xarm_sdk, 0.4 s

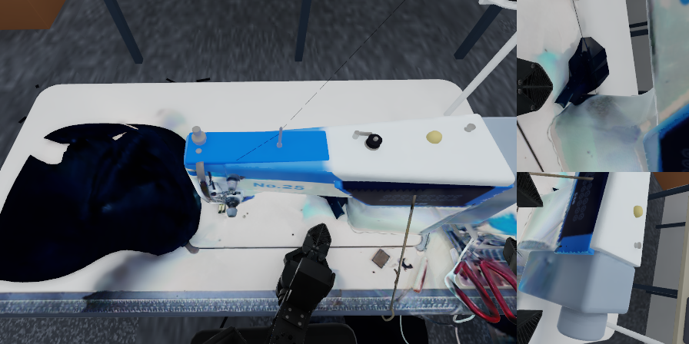R 269 -337 203, 79 20 -58, 27 -96 3, 108. L 310 -82 29, 83 -42 -38, -45 -89 0, 0. Camera 157 39 571, 47 1 -88, -1 -100 -1
right.set_servo_cartesian([269.2, -336.8, 202.8, 176.8, -54.4, 18.5])
right.set_gripper_position(850)
left.set_servo_cartesian([309.7, -82.4, 29.1, 179.7, -68.0, -26.7])
left.set_gripper_position(0)

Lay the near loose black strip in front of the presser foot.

left.set_servo_cartesian([326.4, -99.9, 33.1, 179.5, -67.7, -18.6])
